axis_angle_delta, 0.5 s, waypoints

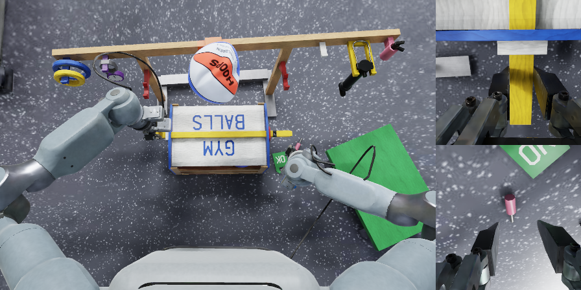R 403 -309 92, 41 -20 -89, 53 85 5, 40. L 447 209 169, 0 -16 -99, -100 -2 0, 22. Camera 155 -8 1213, 24 1 -97, 0 -100 -1

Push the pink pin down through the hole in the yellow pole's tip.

right position: 2.6 -2.0 -7.3; rotation: -0.91 -0.22 0.36 4.6; gripper: 4.0
left rotation: 0.52 -0.50 -0.69 0.1; gripper: 0.8
